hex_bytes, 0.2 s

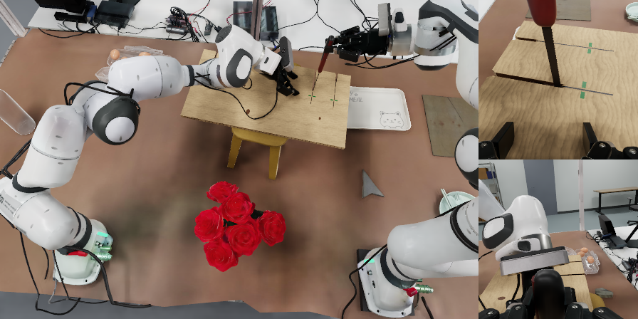R 296 754 773, -95 27 18, 20 6 98, 32. L 221 939 765, 74 68 0, 0 0 -100, 71. Camera 1196, 2 90 44, 100 -2 0

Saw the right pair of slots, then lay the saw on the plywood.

6EC833848824805874FFF80080080080080080033F
